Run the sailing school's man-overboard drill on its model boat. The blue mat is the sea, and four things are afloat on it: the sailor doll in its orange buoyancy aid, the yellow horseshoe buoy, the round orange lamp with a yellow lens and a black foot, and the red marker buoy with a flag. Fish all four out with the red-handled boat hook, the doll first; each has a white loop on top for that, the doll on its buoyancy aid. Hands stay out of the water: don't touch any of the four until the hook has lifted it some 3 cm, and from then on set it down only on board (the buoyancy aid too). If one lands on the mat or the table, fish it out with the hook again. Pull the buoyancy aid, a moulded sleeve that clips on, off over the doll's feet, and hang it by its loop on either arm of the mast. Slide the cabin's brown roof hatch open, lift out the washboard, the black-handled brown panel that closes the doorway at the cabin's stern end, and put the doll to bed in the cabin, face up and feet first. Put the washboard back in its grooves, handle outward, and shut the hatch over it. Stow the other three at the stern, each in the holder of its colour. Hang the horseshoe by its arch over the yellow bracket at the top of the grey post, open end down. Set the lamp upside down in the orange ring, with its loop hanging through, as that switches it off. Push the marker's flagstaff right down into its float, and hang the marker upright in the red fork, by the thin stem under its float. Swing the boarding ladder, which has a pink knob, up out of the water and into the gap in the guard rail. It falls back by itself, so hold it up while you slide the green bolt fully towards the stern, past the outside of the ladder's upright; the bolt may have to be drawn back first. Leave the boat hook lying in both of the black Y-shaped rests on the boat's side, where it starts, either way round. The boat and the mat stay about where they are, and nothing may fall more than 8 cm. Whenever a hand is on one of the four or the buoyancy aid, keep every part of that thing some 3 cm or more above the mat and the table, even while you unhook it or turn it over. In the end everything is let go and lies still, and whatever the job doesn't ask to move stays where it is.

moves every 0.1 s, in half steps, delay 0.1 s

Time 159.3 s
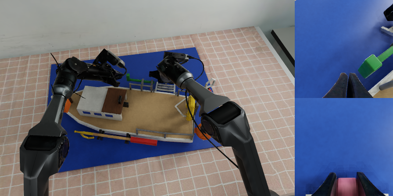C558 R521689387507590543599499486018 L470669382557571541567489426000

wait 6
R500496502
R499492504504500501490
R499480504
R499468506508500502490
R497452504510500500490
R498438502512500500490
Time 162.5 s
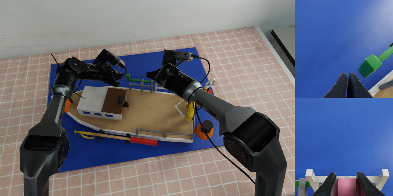C558 R519664371508580560599500487018 L470669382557571541567489426000

R499500482
R499500482
R499500484
R500500488
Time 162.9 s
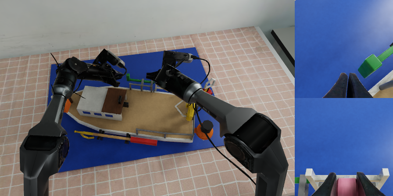C558 R519664370508580560599500487018 L470669382557571541567489426000

R502500492
hold
hold
hold
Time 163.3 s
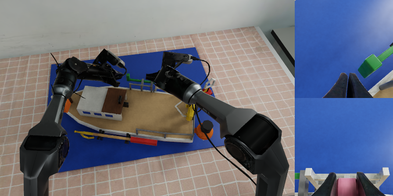C558 R519664369508580560599500486018 L470670381557572540567488426000

L504500499
L511500498
L521500498
L533500498
L545498497
L545498497
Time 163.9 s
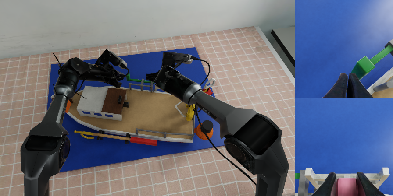C558 R519664369508580560599500486018 L474670380557572540566488426000

L537498499
L533498500
L528498501
L526498501
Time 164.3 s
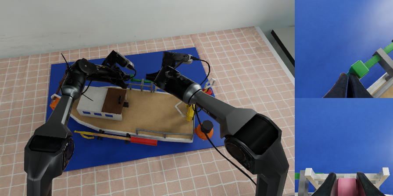C558 R519664369508580560599500486018 L479670380557572540566489426000

L524498501
L524498501
L524498501
L520498502
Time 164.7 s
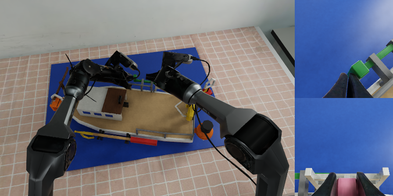C558 R519664369508580560599500486018 L481670379557572540566489426000

L518500501
L514500503
L512498502
L510500502
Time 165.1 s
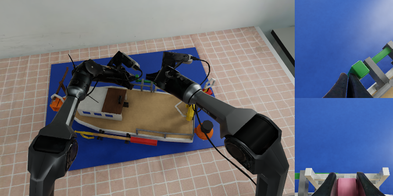C558 R519664369508580560599500486018 L483670379557572540566489426000

L507498503
L507500503
L507500503
L506498503
L504498503
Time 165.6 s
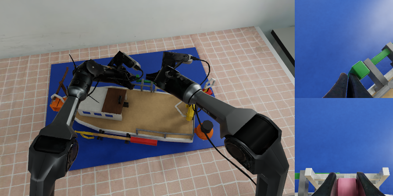C558 R519664369508580560599500486018 L483670379557572540567489426000

hold
hold
hold
R500500500500500500523 L498500502
R500500500500500500523 L494500501
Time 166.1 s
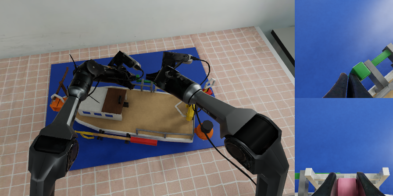C558 R518664369508580559599500486030 L483670379556572541567489427000

R500500500500500500518 L482492499
R501496504 L472484499
R502488498 L457466490
R502480492 L447450482
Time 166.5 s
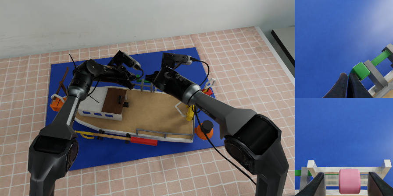C558 R518664368508580559599500486039 L481667379556572541567489426000

R498462479 L443442477
R496448467 L448440476
R495450464 L461458478
R495456471 L473476483
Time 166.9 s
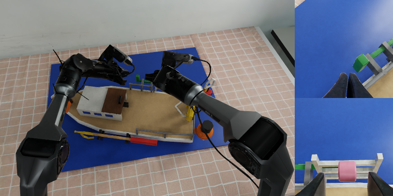C558 R518658364508580559599500485039 L476658377557571542567490426000

R498466479 L480492488
R497474485 L481498490
R498476489 L481498492
R497480493 L481498492
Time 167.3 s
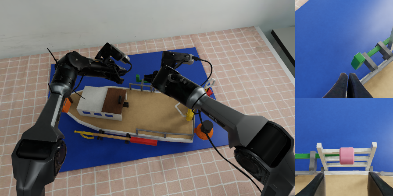C558 R517654360509580559599500485039 L475656376557571541567490426000

R499478496 L483500495
R497478493 L485500495
R497478493 L485502495
R497480495 L485502495
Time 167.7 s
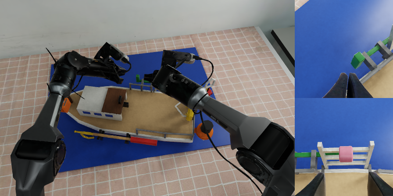C558 R517652359509580559599500485039 L475656375557571541567490426000

R498486500 L487502495
R498490502 L492500498
R499492504
R499492504
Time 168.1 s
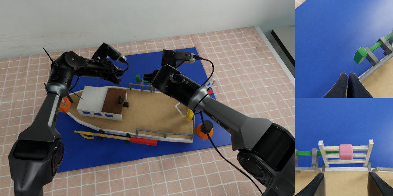C558 R517651358509580559599500485039 L473656375557572541567489427000

R499492504
R499492504
R500494502
hold
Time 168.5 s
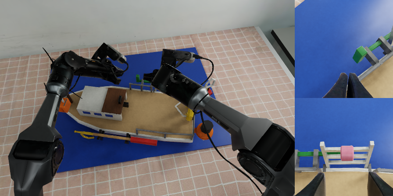C558 R517650359508580560599500486039 L473656375557572540567489427000

hold
hold
hold
hold
hold
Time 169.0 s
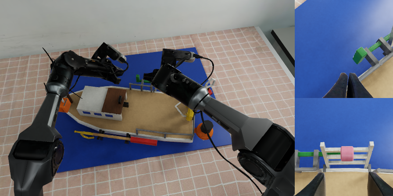C558 R517650358509580559599500486039 L473656375557571541567489427005

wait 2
L500502500500500502540
L500502500500500502540
L500502498500500500529
L500504498500500502509
L500506498
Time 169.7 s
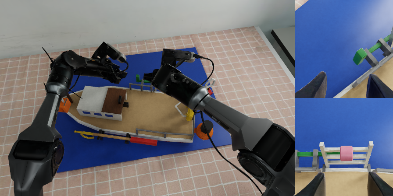C558 R517650358509580559599500486039 L473655375557571541567489426039

L500504500
L498504500
L498504500
hold
hold
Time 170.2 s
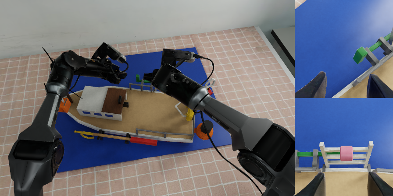C558 R517650358509580559599500486039 L473656375556572541567489427039

hold
hold
hold
hold
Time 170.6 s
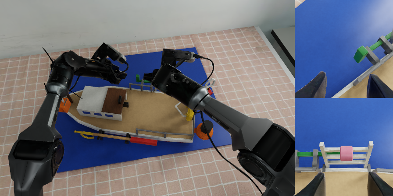C558 R517650358509580559599500486039 L472656375556572541567489427039

hold
hold
hold
hold
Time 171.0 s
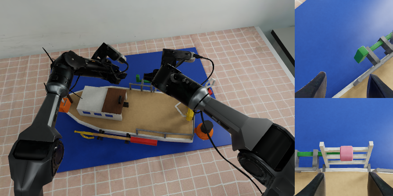C558 R517650358509580559599500486039 L472656375556572541567489427039

hold
hold
hold
hold
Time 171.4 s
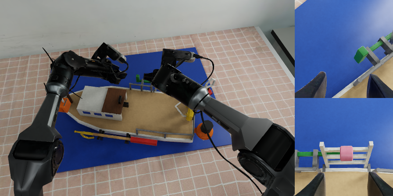C558 R517650358509580559599500486039 L472656375556572541567489427039

done
